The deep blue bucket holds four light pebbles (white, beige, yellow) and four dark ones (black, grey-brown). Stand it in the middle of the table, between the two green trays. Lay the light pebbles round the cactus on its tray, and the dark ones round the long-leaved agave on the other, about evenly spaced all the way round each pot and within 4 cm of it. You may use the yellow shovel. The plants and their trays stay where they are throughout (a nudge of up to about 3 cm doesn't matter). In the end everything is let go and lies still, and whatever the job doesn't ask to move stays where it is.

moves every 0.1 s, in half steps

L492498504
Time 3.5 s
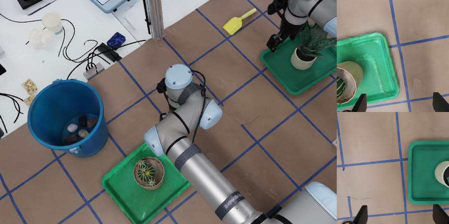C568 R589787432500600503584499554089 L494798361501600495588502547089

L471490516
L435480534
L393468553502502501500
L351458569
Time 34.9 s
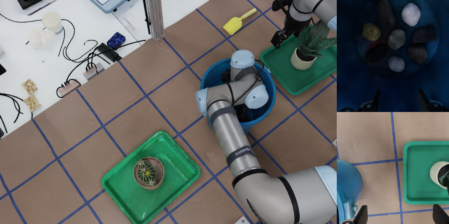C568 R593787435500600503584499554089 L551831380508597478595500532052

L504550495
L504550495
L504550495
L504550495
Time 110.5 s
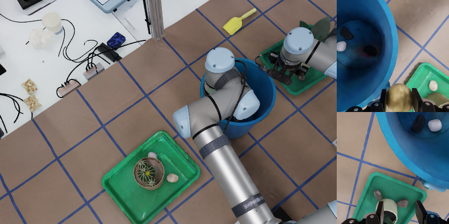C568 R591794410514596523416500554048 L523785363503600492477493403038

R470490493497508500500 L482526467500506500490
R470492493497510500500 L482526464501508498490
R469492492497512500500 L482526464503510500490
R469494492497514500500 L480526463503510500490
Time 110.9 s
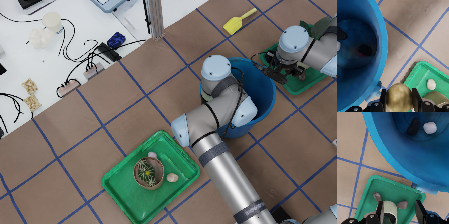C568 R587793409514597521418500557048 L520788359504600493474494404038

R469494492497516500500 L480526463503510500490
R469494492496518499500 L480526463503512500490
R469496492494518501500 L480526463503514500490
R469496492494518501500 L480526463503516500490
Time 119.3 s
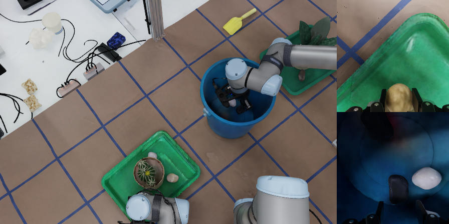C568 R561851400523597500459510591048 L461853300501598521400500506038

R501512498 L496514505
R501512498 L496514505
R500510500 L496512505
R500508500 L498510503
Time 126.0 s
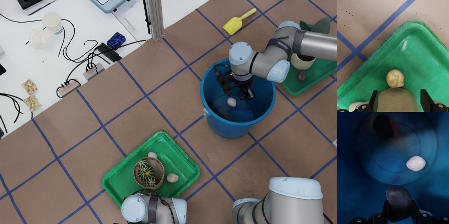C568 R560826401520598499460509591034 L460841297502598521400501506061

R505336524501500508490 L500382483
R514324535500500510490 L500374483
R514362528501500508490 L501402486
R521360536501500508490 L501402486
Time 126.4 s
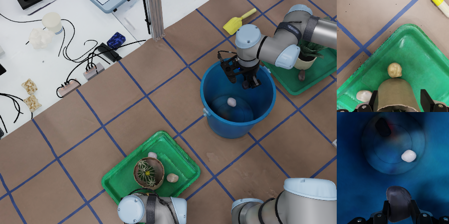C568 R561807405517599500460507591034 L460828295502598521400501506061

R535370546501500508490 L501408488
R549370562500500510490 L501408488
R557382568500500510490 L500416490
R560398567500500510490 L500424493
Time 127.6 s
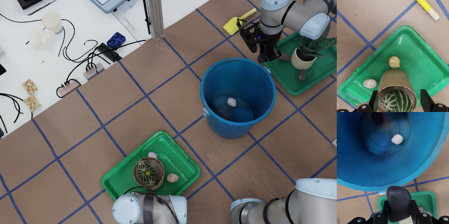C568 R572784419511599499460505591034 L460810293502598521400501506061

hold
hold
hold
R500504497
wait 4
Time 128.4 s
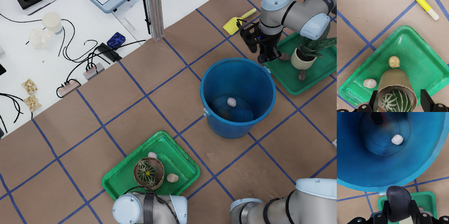C568 R572784418511599499460505591034 L460810293502598521400500506061

hold
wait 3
R502502507 L505492506500500500494
R505506514 L513484512500500500494
R505506516 L514482515500500500494
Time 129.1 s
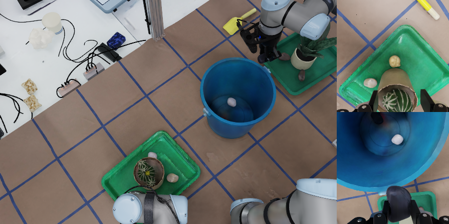C568 R572784419511599499459505591034 L460809293502598521400500506058

R507508518 L518476519
R505508516 L519472522
R505508516 L522470524
R504508515500502500490 L522466524
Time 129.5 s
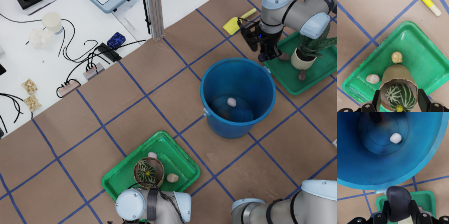C568 R573784420511599499459505591034 L462807296502598521400500506055

R504508515 L524466525
R503508512 L519470522
R504508511 L519470522
R504510511 L520470523
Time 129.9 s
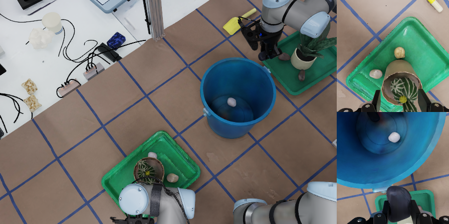C568 R573785422510599500460505592034 L465803299502598521400500506055

R504510511 L522468524
R504510511500502500490 L524466525
R504508511 L524466525
R504508511 L524464525
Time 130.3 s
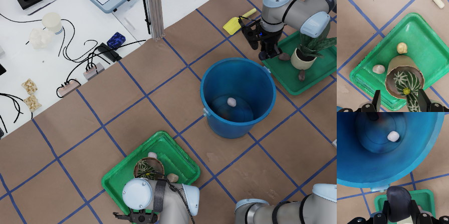C568 R574786423510599500461505592034 L468799302502598521400500506055

R504508511 L524464525
R503506510 L520468523
R503506510500502500490 L520468523
R502506511 L522470524
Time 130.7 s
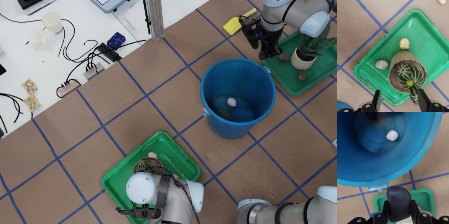C568 R574786424510599500461504592034 L470795304502598521400500506055

R503508512498504499490 L524468525497500500500
R505508514 L524466525
R505510514 L524466528
R503508512 L522470524
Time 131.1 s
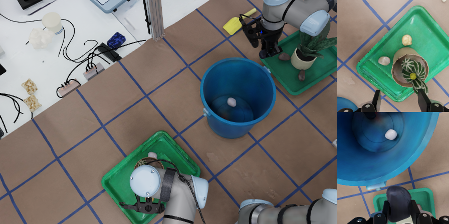C568 R575787425510599499462505592034 L473791308502598520400500506055

R505510516500506500490 L522470524
R507514520500508500490 L524472525
R509516524500510500490 L524472528
R511518526500510500490 L526472529497500500500
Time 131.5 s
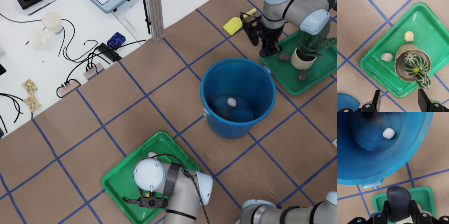C568 R575788427510599499464505593034 L476788310501598519400500506055

R509518524498510499490 L524474528
R510518527497512500490 L526476529
R511520528497514500490 L527478530
R512520531497516500490 L529480532496500499500
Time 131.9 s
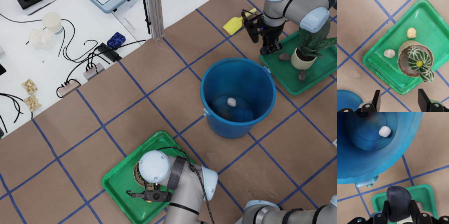C568 R577790430510599498469505595034 L479785314501598518400500506055

R513522532497516500490 L529482532
R513522532497518500490 L530486533
R512522534497520500490 L532488534496500499500
R514522535497520500490 L532490534
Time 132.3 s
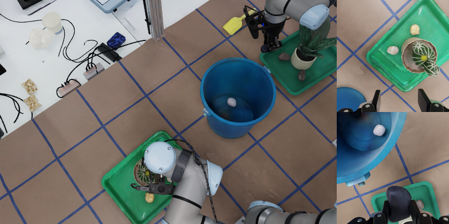C568 R578792434510599496476506597034 L483783318502599517400501506055

R512522534497522500490 L532492534496502499500
R515522534497522500490 L532494537496502499500
R515522534497524500490 L532494537494502498500
R515522534497526500490 L532496537
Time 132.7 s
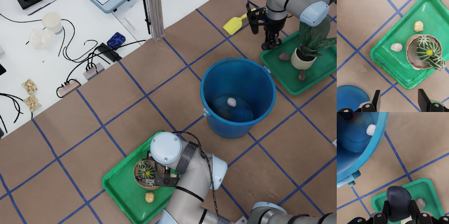C568 R580794438509599495485507599034 L487782323502599515400501506055

R513522532497526500490 L532498537496500499500
R512522534497526500490 L532498537496500499500
R512522534497526500490 L532500537
R512522534497526500490 L532500537494500501500
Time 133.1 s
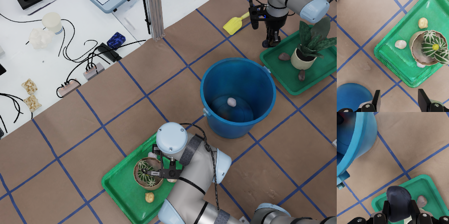C568 R581796441508599493494507600034 L490782326502599513400502506055

R513522532497526500490 L531500536
R515522534496526499490 L531500536494500501500
R515522534496526499490 L531502536
R514522535496526499490 L532502537496500499500
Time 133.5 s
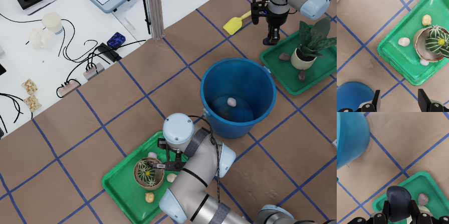C568 R583798445507599491505508600034 L494782331502599511400502506055

R512522534496526499490 L531502536
R511520536496526499490 L531504536496500499500
R511520536496526499490 L531504536496500499500
R511520536496526499490 L532504537494500498500
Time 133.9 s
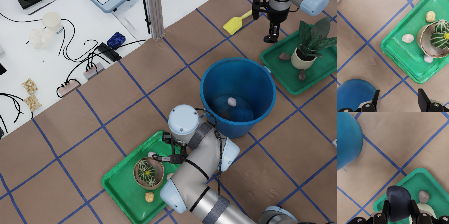C568 R585800449506599489516510598034 L498783335503600509400502506055

R512520534496526499490 L532504537
R512520534496526499490 L532504537496500499500
R511520536496526499490 L532504537496500499500
R512518537496526499490 L532506537496500499500
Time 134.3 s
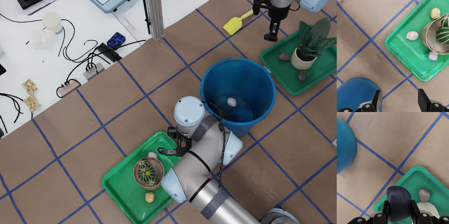C568 R586803453505599486528512595034 L502783340503600507400503506055

R511518536496526499490 L531506536496500499500
R511518536496526499490 L531506536496500499500
R511520536497526498490 L531506536494502501500
R511520536497526498490 L530506537
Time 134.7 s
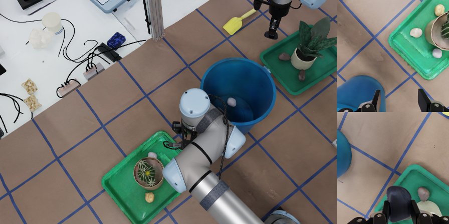C568 R588805457504599484538513592034 L506784344503600505400503507055

R511520536497524498490 L531506536494502501500
R511520536497524498490 L530506537
R511520536496526499490 L532506537496500499500
R510520537496526499490 L532508537
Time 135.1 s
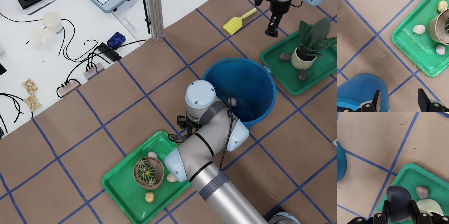C568 R589807461503598483546514588034 L509785348503600503400503507055

R511520536494526498490 L532508537494500498500
R511520536495526496490 L531508536
R511520536495526496490 L531508536
R514520535495526496490 L531508536496500499500
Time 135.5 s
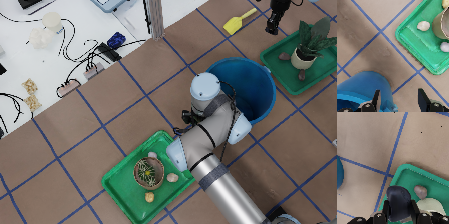C568 R590809465502598481556515581034 L514786353504600501400504507055

R512520534495526496490 L531508536496500499500
R512520534495526496490 L531510536496500499500
R512520534495526496490 L532510537494500498500
R514520535494526498490 L532510537
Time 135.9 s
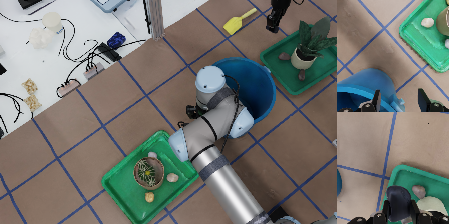C568 R592811469501598479565515574034 L517787357504600499400504507055

R514520535494524498490 L531510536494500498500
R514520535494524498490 L531510536
R515520534495524496490 L531510536494500501500
R515522534494526495490 L531510536
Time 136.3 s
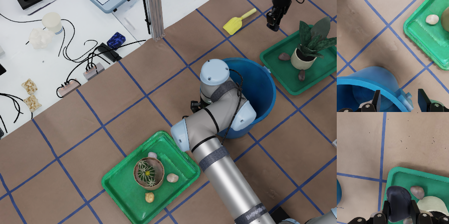C568 R593813473500597477571516568034 L521788361505600497400505507055

R516522532494526495490 L531512536494500501500
R516522532494526495490 L531512536
R516522532494526495490 L531514536494500498500
R516522532494526495490 L531514536
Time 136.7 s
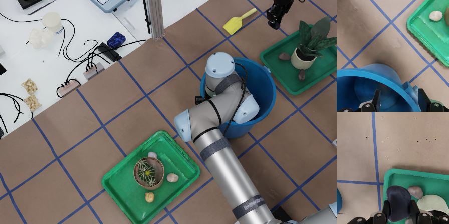C568 R595816477499597475579516559034 L525789366504600495400505507055

R517522530494524495490 L531514536494502498500
R518522529494524495490 L531514536
R520522530494524495490 L531516536
R521522528494526495490 L529518534496500499500
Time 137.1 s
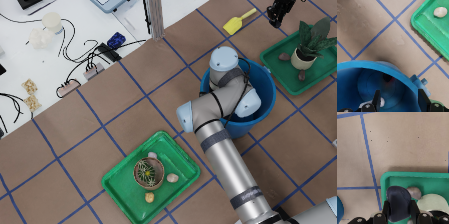C568 R597818480498596472585516550034 L529791370505600493400506507055

R521522528494526495490 L529518534
R522524527494526495490 L528520533496500499500
R522524527494526495490 L526522535
R524524525494526495490 L525524534494500501500
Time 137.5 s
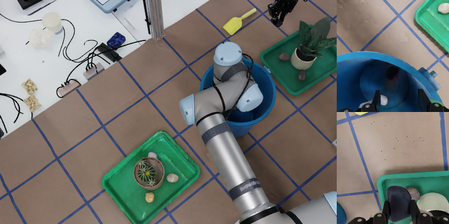C568 R600820484497595470590515540034 L532793374505599491400506507055

R524524525494524495490 L525526534
R525524524495524494490 L523528532496500499500
R525524524495524494490 L522530531
R526524522493524492490 L522532531496500499500
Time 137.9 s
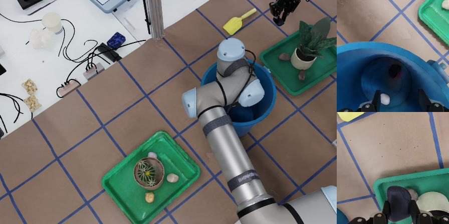C568 R603823486496595469594514531033 L535797378505599489400506507055

R526524522492524494490 L520532530
R527524520492524494490 L520534530
R527524520492526494490 L518536529
R528524519492526494490 L517538528497500500500
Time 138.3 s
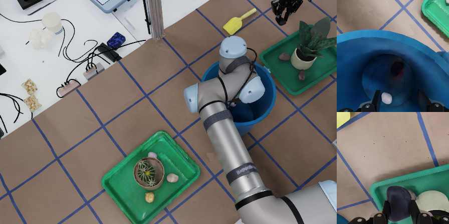C568 R606825489495594466597512520033 L537801381505599488400506507055

R528524519495524494490 L515538526
R530524517493524492490 L515540526
R531524516493524492490 L515540526
R530526513493524492490 L514540525
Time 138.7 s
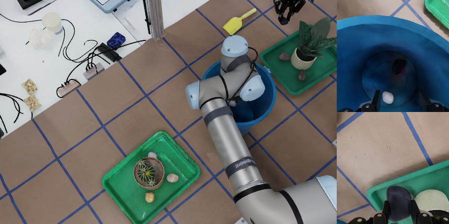C568 R609828491495593465599510510033 L539805384505599487400506507055

R530526513492524494490 L514540525
R532526511492524494490 L515542524
R531528508492522494490 L513542522
R532528507492522494490 L514544521
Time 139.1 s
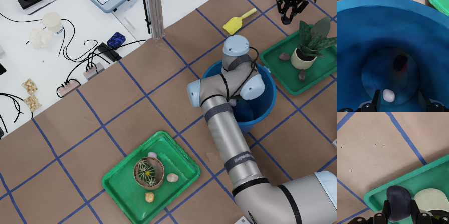C568 R613830492493593463600507500033 L541810387505599487400506507055

R532528507493520492490 L513544522
R534528505495520494490 L513544522
R534528505495518494490 L513544522
R534528505495516494490 L514544521
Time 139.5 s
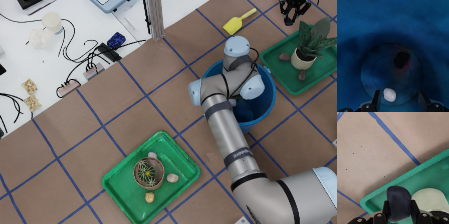C568 R617833493493592462600505492033 L542815390505599487400506507055

R533528502494516495490 L514546521
R534528501495514496490 L513546520
R534528501495514496490 L513546520
R534526498495512496490 L512546521
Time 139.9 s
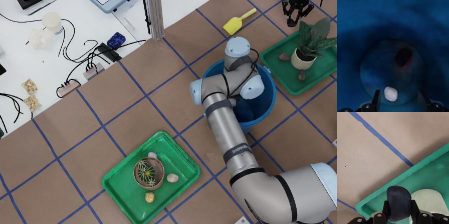C568 R621836493492591460599503486033 L544820393505599487400506507055

R534526498495512496490 L512546521
R534524495497510498490 L512546521
R534524495497510498490 L513546520
R533524492498508496490 L513546520
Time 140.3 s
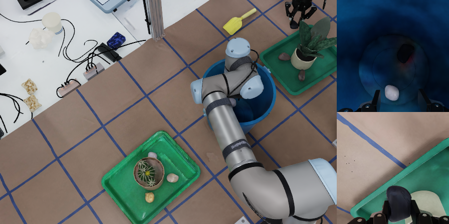C568 R624839492491591459598501482033 L545824395505599487400506507055

R533522492500506497490 L513546520
R533522490 L511546518
R533522490 L511546518
R533522490498502499490 L511546518
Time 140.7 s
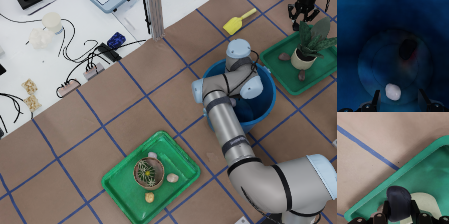C568 R628842491491591459598500480033 L546830398505599487400506507055

R532522487 L511548518
R532522487 L511548518
R531522486 L510548517
R531522486 L511548516
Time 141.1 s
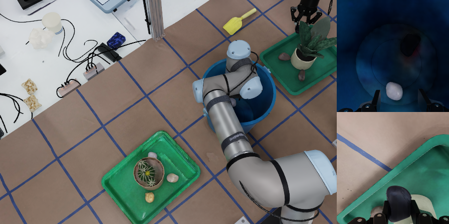C568 R632844489491590458598500479033 L547836400505599487400506507055

R529522484 L511548516
R529522484 L511548516
R528522483 L509546514
R522518487 L507538510
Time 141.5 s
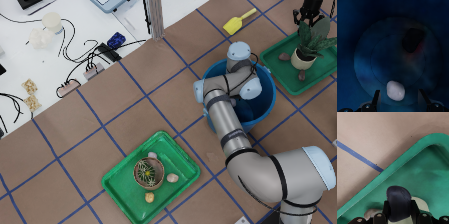C568 R635847487491590458598500479033 L548841402505599487400506507055

R520518487 L507536510
R517518488 L506534509
R516516489 L507532508
R516516489 L505532506
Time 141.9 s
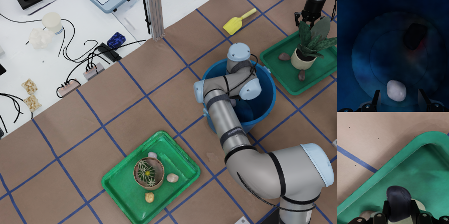C568 R637849486491590458598500479033 L549845403505599487400506507055

R516516489 L505530506
R513514490 L504528505
R512514491 L504526505
R510510493 L503520502
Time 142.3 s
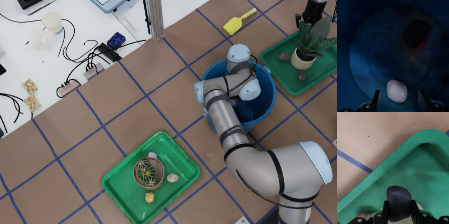C568 R638851485491590458598500479033 L549848404505599487400506507055

R508510493 L503520502
R508510493 L503518502
R506510495 L503518502
R506508495 L504518501
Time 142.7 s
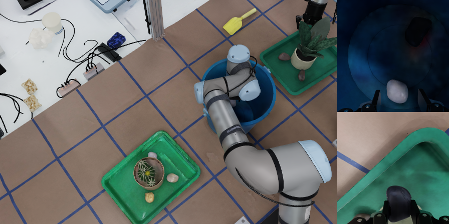C568 R639852484491590458598500479033 L549849404505599487400506507055

R506508495 L504518501
R505508496 L503516500
R505508496 L503516500
R505506496 L502512501
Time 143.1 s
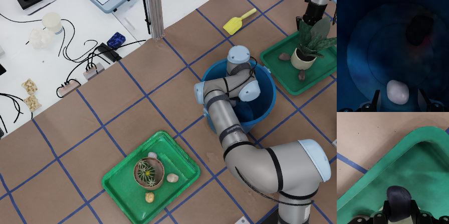C568 R639853483491590458598500479033 L550851405505599487400506507055

R504506498 L502512501
R504504498 L503510500
R504504498 L503510500
R504506498 L501510498
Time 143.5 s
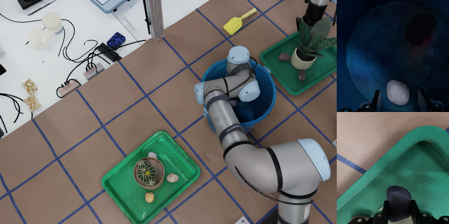C568 R639854483491590458598500479033 L550852405505599487400506507055

R502506497 L501512498
R502506497 L501512498
R502506497 L501512498
R502506497 L501512498
